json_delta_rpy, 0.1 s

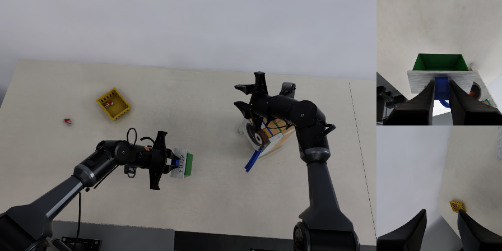R 454 -166 295, 60 56 -58, -64 -9 -76, 44. L 279 17 172, 15 -57 -81, 97 -7 23, 18. Camera 71 -36 966, 39 2 -92, 6 -100 0

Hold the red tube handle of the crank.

{"right": {"position": {"x": 13.5, "y": -22.8, "z": 7.2}, "rotation": {"roll": -2.8, "pitch": -3.6, "yaw": -0.2}, "grip": 0.43}, "left": {"grip": 0.00}}
